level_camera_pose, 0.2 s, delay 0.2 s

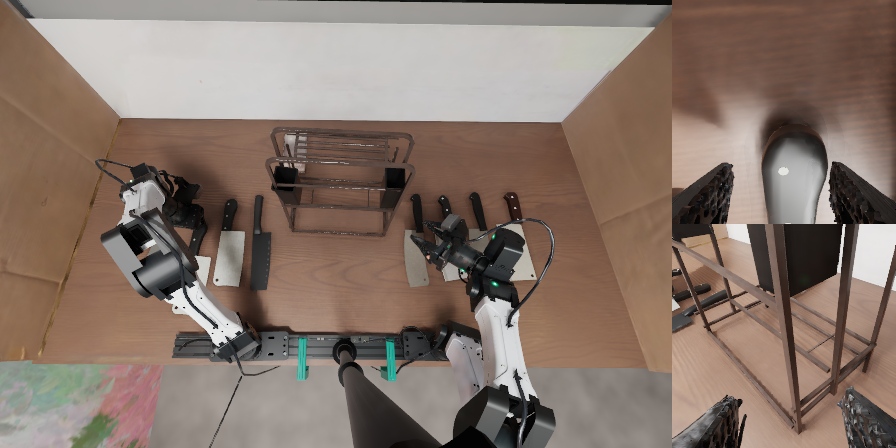R 219 700 269, -73 26 64, 66 2 75, 45. L -411 853 352, 6 99 12, 99 -4 -15, 49. Camera 895, 1 93 38, 100 -1 0
R555675317427526564566502575045 L397713338506599512599496485049

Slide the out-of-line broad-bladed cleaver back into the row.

R555675317427526563566502575046 L396707332502599517600499493058
